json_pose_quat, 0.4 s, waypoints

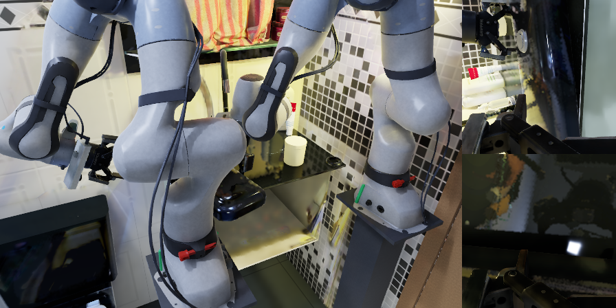R 326 43 211, 16 10 -98, -96 -23 -18, 88. L 360 373 297, 0 -88 -47, 0 47 -88, 88. Camera -545 455 836, 78 -37 -51, -42 -91 0
{"right": {"position": [0.326, 0.043, 0.211], "rotation": [0.090, -0.783, 0.615, -0.033], "gripper": 0.088}, "left": {"position": [0.360, 0.373, 0.297], "rotation": [0.000, -0.001, -0.857, 0.515], "gripper": 0.088}}

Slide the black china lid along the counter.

{"right": {"position": [0.319, 0.072, 0.210], "rotation": [0.079, -0.764, 0.639, -0.043]}, "left": {"rotation": [0.000, -0.001, -0.858, 0.514]}}
